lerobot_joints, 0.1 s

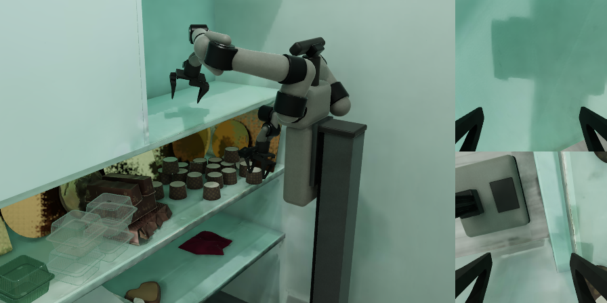R joints -47 57 -84 -139 40 65 3, 229 -75 102, 6 19 -98, 97 -23 2, 74. L joints -100 54 -67 -106 103 82 12, 395 151 430, 29 2 -96, -66 -72 -22, 89. Camera -742 1469 858, 55 -76 -34, -81 -59 0
{"right_j1.pos": -46.8, "right_j2.pos": 57.3, "right_j3.pos": -83.6, "right_j4.pos": -138.7, "right_j5.pos": 39.7, "right_j6.pos": 65.4, "right_j7.pos": 2.9, "right_grip.pos": 82, "left_j1.pos": -100.3, "left_j2.pos": 54.0, "left_j3.pos": -67.0, "left_j4.pos": -105.8, "left_j5.pos": 103.4, "left_j6.pos": 82.4, "left_j7.pos": 11.8, "left_grip.pos": 99}

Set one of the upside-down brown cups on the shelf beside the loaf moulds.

{"right_j1.pos": -31.0, "right_j2.pos": 53.5, "right_j3.pos": -73.0, "right_j4.pos": -138.0, "right_j5.pos": 48.9, "right_j6.pos": 62.7, "right_j7.pos": 19.1, "right_grip.pos": 83, "left_j1.pos": -100.3, "left_j2.pos": 54.0, "left_j3.pos": -67.0, "left_j4.pos": -105.8, "left_j5.pos": 103.4, "left_j6.pos": 82.4, "left_j7.pos": 11.8, "left_grip.pos": 99}
